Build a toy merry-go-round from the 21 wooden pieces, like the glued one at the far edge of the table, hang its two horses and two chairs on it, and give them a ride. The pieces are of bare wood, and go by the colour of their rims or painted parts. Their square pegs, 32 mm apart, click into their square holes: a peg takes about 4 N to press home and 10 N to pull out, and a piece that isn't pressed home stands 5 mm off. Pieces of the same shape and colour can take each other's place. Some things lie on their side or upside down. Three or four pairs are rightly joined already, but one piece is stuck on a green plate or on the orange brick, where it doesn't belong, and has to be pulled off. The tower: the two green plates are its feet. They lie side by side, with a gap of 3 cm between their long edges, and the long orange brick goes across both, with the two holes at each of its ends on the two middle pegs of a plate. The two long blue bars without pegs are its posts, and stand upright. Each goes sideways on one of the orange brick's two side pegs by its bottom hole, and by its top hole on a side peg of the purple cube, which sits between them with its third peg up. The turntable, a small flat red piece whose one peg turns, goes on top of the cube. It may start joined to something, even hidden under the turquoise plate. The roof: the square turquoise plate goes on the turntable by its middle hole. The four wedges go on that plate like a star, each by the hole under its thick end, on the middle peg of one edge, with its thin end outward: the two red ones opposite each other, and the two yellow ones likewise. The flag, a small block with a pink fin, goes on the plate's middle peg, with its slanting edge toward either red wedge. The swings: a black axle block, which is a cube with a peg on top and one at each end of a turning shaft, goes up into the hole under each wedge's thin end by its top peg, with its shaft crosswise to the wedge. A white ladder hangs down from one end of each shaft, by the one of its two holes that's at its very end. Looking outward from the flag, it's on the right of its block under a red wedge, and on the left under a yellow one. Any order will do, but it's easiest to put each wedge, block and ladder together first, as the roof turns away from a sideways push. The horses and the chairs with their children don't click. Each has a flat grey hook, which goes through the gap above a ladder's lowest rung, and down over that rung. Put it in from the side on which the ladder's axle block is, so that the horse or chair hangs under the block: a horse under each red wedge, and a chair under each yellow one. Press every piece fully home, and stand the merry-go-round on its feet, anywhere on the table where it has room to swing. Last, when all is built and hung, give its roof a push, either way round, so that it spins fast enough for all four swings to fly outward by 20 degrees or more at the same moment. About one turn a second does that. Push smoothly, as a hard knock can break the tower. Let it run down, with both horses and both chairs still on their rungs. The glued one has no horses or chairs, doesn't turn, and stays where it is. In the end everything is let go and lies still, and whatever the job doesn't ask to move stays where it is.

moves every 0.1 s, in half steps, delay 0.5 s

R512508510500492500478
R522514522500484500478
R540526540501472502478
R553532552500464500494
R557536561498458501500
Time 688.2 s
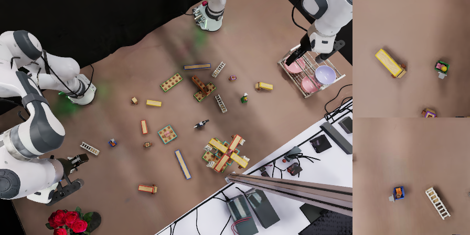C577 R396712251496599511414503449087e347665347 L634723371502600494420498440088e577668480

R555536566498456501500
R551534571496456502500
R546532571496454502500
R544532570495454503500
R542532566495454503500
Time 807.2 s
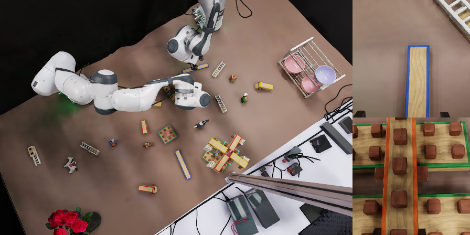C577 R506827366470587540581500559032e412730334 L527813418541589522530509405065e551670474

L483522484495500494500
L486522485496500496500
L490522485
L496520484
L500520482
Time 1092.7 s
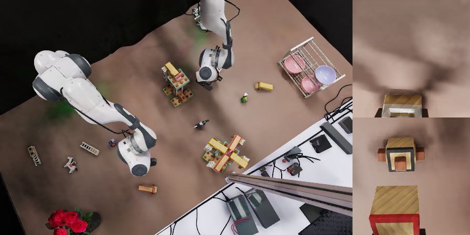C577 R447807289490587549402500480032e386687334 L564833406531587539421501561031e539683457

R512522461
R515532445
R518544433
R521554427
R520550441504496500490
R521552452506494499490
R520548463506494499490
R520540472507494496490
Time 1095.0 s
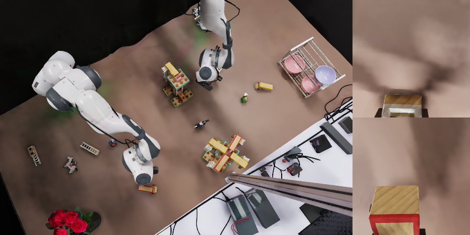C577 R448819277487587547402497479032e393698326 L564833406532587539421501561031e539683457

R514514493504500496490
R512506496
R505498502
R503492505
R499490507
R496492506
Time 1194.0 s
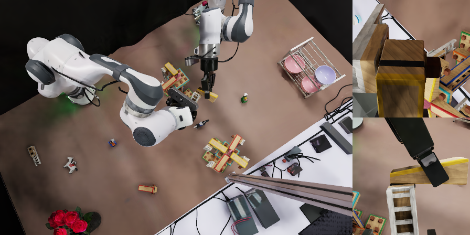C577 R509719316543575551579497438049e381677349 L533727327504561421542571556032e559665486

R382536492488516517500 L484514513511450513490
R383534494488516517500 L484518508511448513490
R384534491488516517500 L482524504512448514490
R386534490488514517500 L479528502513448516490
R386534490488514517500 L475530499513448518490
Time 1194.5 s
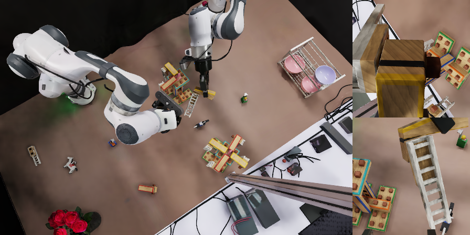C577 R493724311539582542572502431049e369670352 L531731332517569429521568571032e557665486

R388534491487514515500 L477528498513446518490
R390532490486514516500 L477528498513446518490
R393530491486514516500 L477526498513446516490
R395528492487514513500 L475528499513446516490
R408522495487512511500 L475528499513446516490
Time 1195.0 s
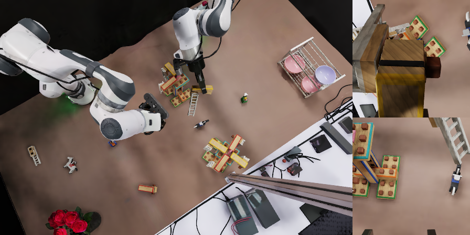C577 R476731308534588534564505424049e355666353 L529734338533576444492561578032e554666483

R419518494489510510500e429496520 L475528499513446516490
R433510496490508507500e443498520 L477528498513444516490
R444506495490506507500 L477526498513444516490
R460502496489504505500 L477526498513444516490
R470498497490502503500 L479526497513444516490
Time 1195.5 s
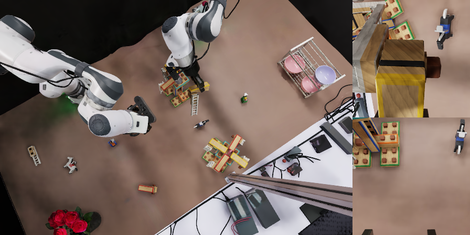C577 R460739304527593526556507417049e343664354 L526739342541584465460551576032e549670475

R474494497490500503500 L479528497513444516490
R476492496490500503500 L481528498512444514490
R476492496490500503500 L483528497512444514490
R476492496492500502500 L485528496512442514490
R479492499494500501500 L485528496512442514490
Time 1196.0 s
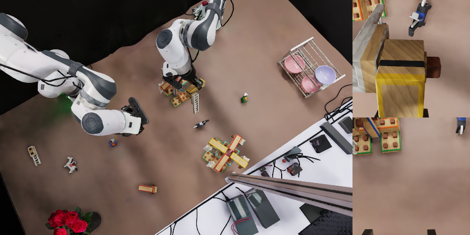C577 R453742304525594524552508415049e338663356 L522743347541590487433539563032e544676465

R485494501 L487528496513442513490
R491496500 L489528496513442513490
L491530496514442515490
R502504499 L493530495513442516490
R505506497 L494530496512440514490
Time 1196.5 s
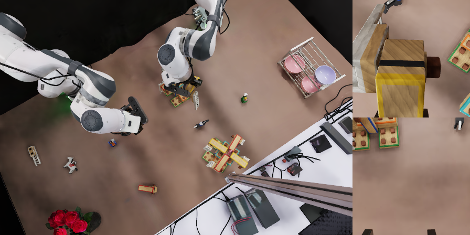C577 R451741303524595521552506415049e336663356 L518747352533594509413527541032e541684455

R505504497 L495528498513440513490
R504502496 L494526501513440513490
R504502496 L495526503513440513490
R504502496 L496528504515440513490
R504502496 L497528508515440513490e546496493
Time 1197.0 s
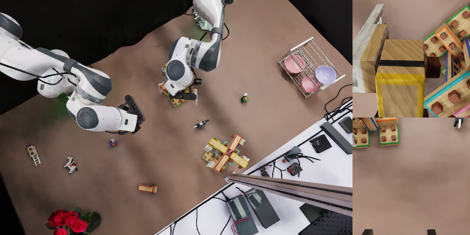C577 R449740304525595520552504415049e333663357 L513752355518594527402515512032e540693447

R504502496 L498530510517444512490e547486499
R504502496 L501524506512456510490
R504502496 L498520505509460509490
R504502496 L496516506506462508490
R504500496 L496512509506462508490
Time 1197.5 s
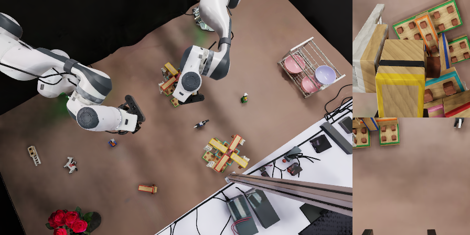C577 R449741304524595520552505415049e333663357 L510755358500593538402507483032e543696443

R504498496 L496512511506464508490
R503498496 L500512513508464507490
L503510510507468505490
L504510509505470506490
L506506504504478503490
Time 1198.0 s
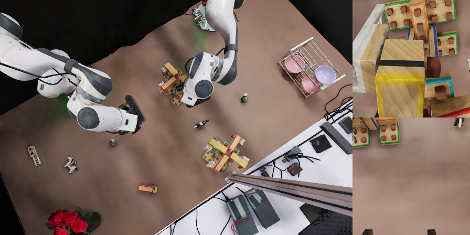C577 R449741304524595520552505415049e333663357 L508760360484588544409504458032e548695442

L507504501501482502490
L509502500500486500490
L507502496500488500490
L507502496500488500490
L507502496501490502490
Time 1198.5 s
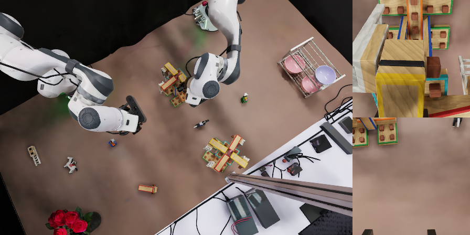C577 R450741303524595519552504414049e334663357 L506761362474585545416502446032e551692444

L506502499501494502490
hold
hold
L496500500
L495500498
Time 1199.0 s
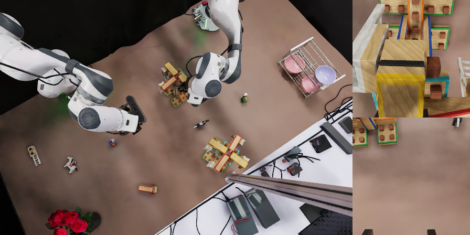C577 R450741303524595519551504414049e334663357 L506762362472585544419503442032e552691446

hold
hold
hold
hold
L497508499
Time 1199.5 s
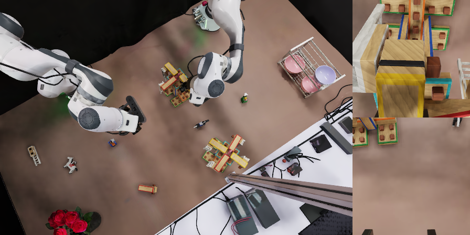C577 R449741303524595519551505414049e334663357 L507762362470585544420502440032e553690446

L494516501499498498490
L492526502
L493534504
L495528507
L498526505
L500522504
L502518504
L500518504
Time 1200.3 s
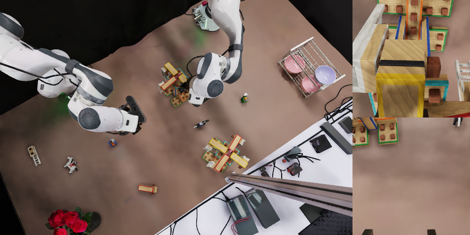C577 R449741303524595520551505414049e334663357 L506764362470585543420502440032e553690446

L500518504
L498516505
L498516505
L498512505
L498510505
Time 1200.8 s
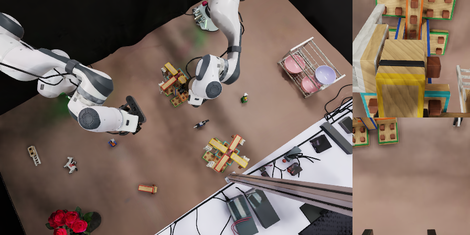C577 R449741303524595520551505414049e334663357 L506768362470585543421503439032e552690446

L500508504
L500506504
L500504504
L500504504
L500502504
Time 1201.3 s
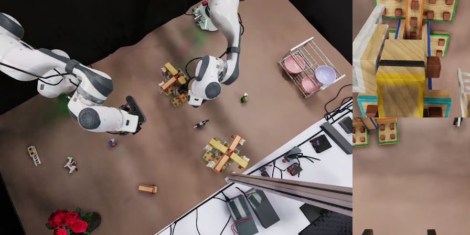C577 R449741303524595520551505414049e334663357 L505770362470585543421503439032e552690446

L500502504
L502502504
hold
L504500503
L504500500
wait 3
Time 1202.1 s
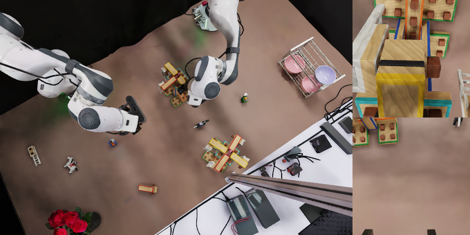C577 R449741303524595520552505415049e334663357 L505771363470585543421503439032e552690446

hold
hold
hold
L498502501
L498502501500498500490
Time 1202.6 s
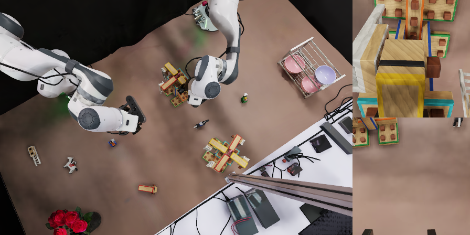C577 R449741303524595520552505415049e334663357 L506771363470585543420503440032e552689447

L500504500
L500504500
L500504500
hold
L498502501
L498502501
hold
L498502501
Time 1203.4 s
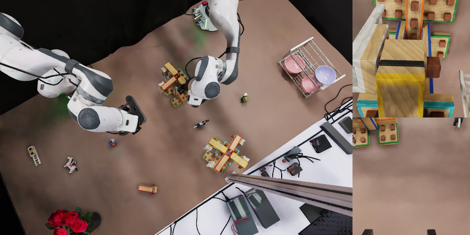C577 R449741303524595520552505415049e334663357 L506772363470585543420503439032e552689447

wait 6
L500502500
L500504500
L500506500
L500506500
L500506500
L500506500
L500506500
L500504500
L500504500
hold
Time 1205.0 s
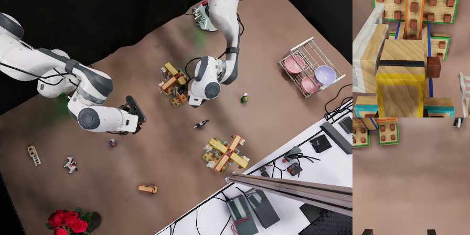C577 R449741303524595520552505415049e334663357 L505773363470585543421503439032e552689447

hold
L500506500
L501508502
L501514502
L500518500499500498490
L498524501496500497490
L498530501
L501526502
L501524502
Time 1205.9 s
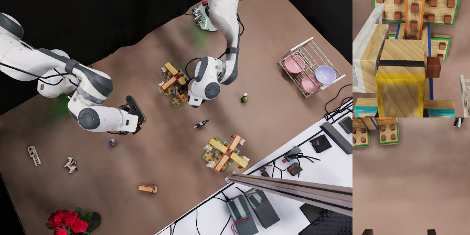C577 R449741303524595520552505415049e334663357 L506774363470585543421503439032e552689447

L499522503
L499522503
L499522503
L499522503
L499522503
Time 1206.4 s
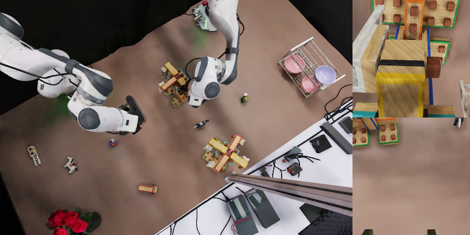C577 R449741303524595520552505415049e334663357 L506775363470586542422502438032e552689447

L499522503
L499522503
L499510503
L499498503502502499490
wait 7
R485506496501504502517 L498500501
R470512493500506504517 L501500497500500500490
R445522487502512508516 L502500495498498501517
R424528482502518513500 L503500492497498499517
R406532478501522515500 L503500492498498501517
R395534474497524517500 L503500492497498499510
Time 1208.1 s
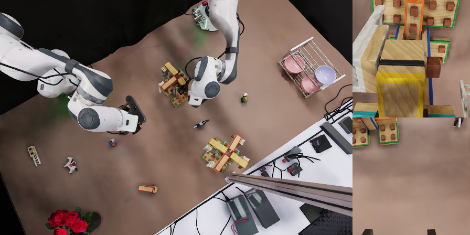C577 R449741303524595520552505415049e334663357 L506775363470586542421502438032e552688448

R392534476498524519500 L504502491
R392532476498524519500 L505502493
R394532477498524519500 L504502494
R394532475498524519500 L502502495
R394532475496526520500 L500502496
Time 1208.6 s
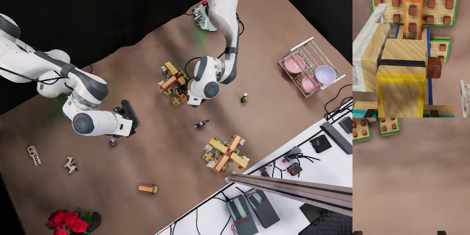C577 R441745302522595521545509411065e330664357 L505775364470586542421503439049e552688448

R393532473496526520500
R393532473496524520500
R394530475496524520500
R393530473496524520500
R394530472496524520500
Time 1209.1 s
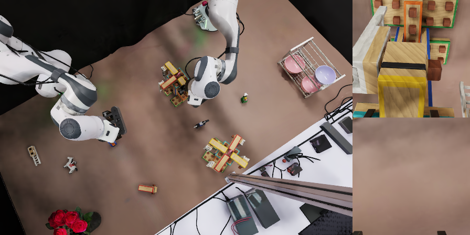C577 R424752298517596521532515407065e322664360 L506775363470586542421502438049e552688448

R393530473496526520500
R393530473498526519500
R393528473499526521500e490504530
R393528473497524521500e492502529
R392526471497524521500
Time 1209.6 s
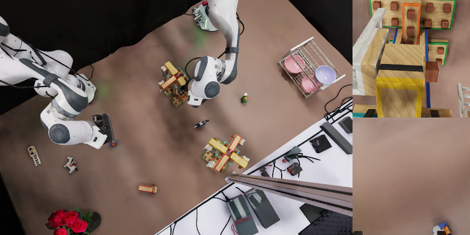C577 R407758295512597521518518403065e317666363 L506775363470586541422502438049e552688448

R393526473497524521500
R393526473497524521500
R391526474497524521500
R391526474497526521500
R391526474497526521500
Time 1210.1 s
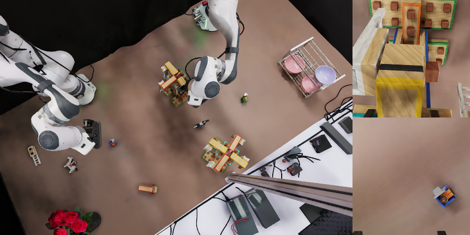C577 R391765291507597522503522402065e314666367 L506775363470586541422502438049e552688448

R390528472497524521500
R390528472497524521500
R391530470498524523500
R390530468498524523500
R391532465498524523500
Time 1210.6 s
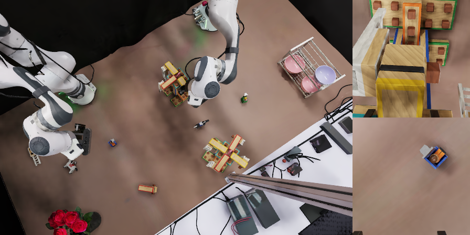C577 R374771288502597523489523403065e314666369 L506775363470586541422502438049e552688448

R390536463499524525500
R388538460500526527500
R387542458500526527500
R386542456501524529500
R384542455501524529500
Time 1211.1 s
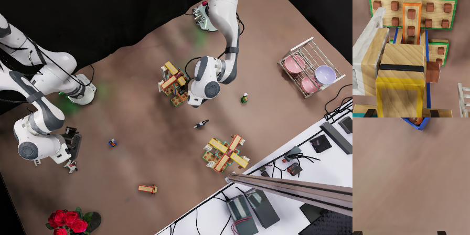C577 R360776286498597524476523406065e313667371 L506775363470586541422502438049e552688448

R383540453502524530500
R380536453502524530500
R377534452502522530500
R377532450502522530500
R375534451502522530500
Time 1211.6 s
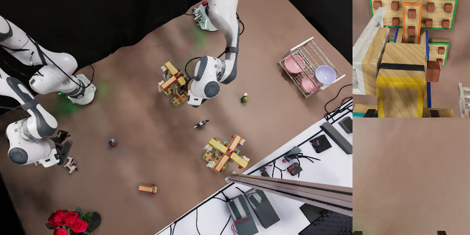C577 R344782283496596527461523411065e315666369 L506775363470586541422502438049e552688448

R374534453503522532500
R372534454503522532500
R373534456504522531500
R373532456504522531500
R376532457506522530500
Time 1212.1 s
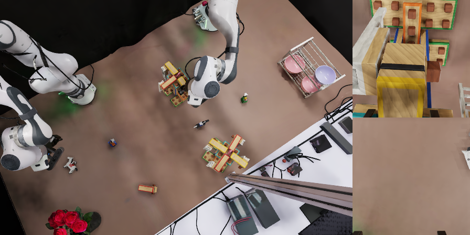C577 R327790279492595529446521418065e321665362 L506775363470586541422502438049e552688448

R380534457507522528500
R383536458506522526500
R382538456508522525500
R381540459508520525500
R379540460508520525500e551552374
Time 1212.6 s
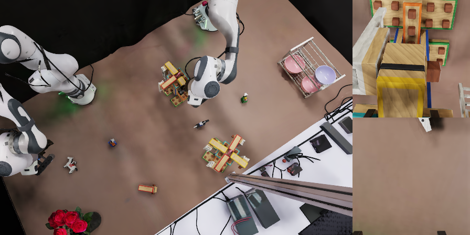C577 R311795276488594532435516426065e327664353 L506775363470586541422502438049e552688448

R382540461509518522500e540556379
R410532467509512518500
R421530468507510514500
R433528469506508513500
R438528470505508511500
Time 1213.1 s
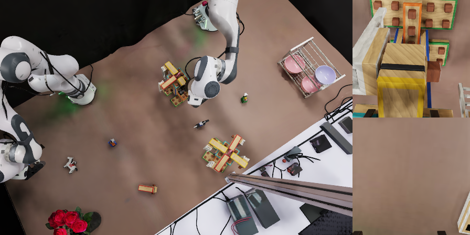C577 R293801271482592536422509438065e337668338 L506775363470586541422502438049e552688448

R445524474505506511500
R448524477505506511500
R453524479504504509500
R458522479504504507500
R461522479505504506500
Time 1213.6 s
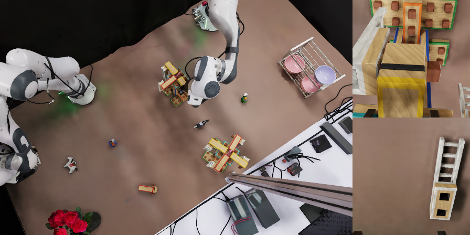C577 R279805269479589540416504446065e340673326 L506775363470586541422502438049e552688448

R465520479505502506500
R466520481505502506500
R464522482505502506500
R467520483505502506500
R470520486504500504500
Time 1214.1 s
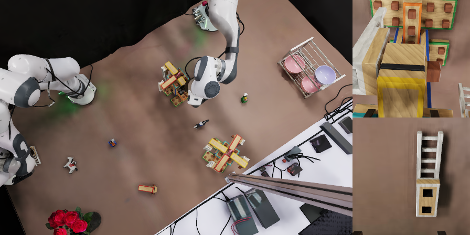C577 R274807267478588541414502449065e341676321 L506775363470586541422502438049e552688448

R475518486504500504500
R480516487
R482516487
R482516487
R483514488
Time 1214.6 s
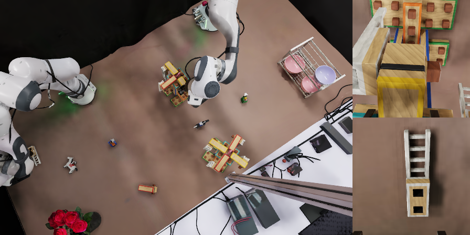C577 R271808266477588542413501452065e341678318 L506775363470586541422502438049e552688448

R486512494
R491508496
R497502499
hold
R504492503
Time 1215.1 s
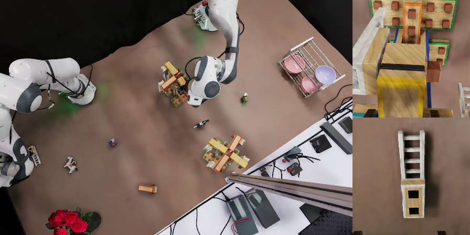C577 R270809265477588542412500452065e341680316 L506775363470586541422502438049e552688448

R506492504
R504492504
R504492504
R504492504
R504492504
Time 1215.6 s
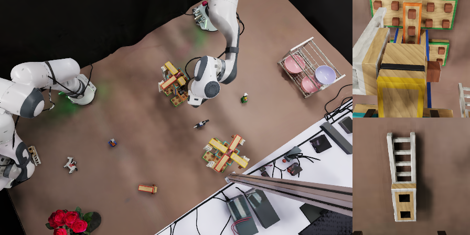C577 R268811264475586544413500451065e342682313 L506775363470586541422502438049e552688448

R504492504
R504494504
R504496504
R504498504
R503502505
R503504505
R502504504
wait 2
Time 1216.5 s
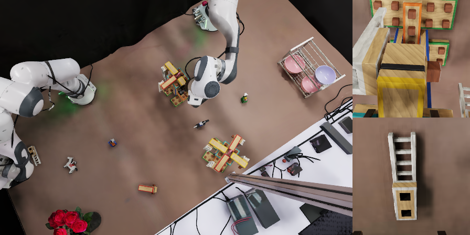C577 R268810264476587544413500451065e341682313 L506775363470586541422502438049e552688448

hold
hold
R498514496
R498528496
R496552497
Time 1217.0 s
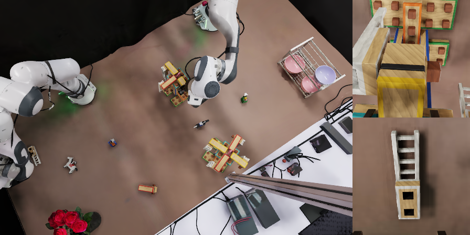C577 R268810265476587544412501452065e341682314 L506775363470586541422502438049e552688448

R493572499
R485584505
R476590510
R475574508
R473566509
R477558507
R479554508
R483546506
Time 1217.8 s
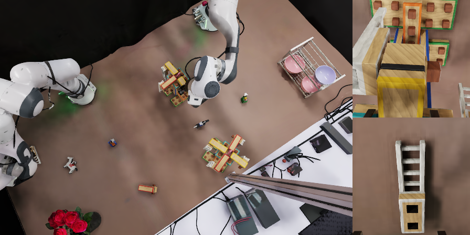C577 R270815265477588542413501451065e341682313 L506775363470586541422502438049e552688448

R483542506
R485540505
R485540505
R484538504
R484538504
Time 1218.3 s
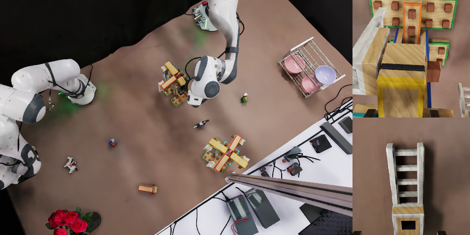C577 R267825268476587543413500451065e341687308 L506775363470586541422502438049e552688448

R484538504
R486538503
R487536504
R487532502
R487530502
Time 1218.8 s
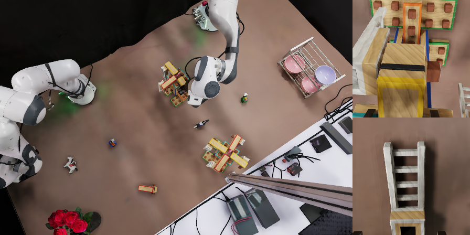C577 R266827269476587543413500451065e340688306 L506775363470586541422502438049e552688448

R488528499
R488526499
R488526499
R488526499
R488524499
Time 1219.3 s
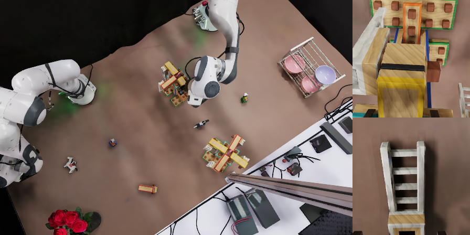C577 R266829270476587543413500451065e340689305 L506775363470586541422502438049e552688448

R490518498
R493508495
R496500491
R498494492
R500492496
R503494501
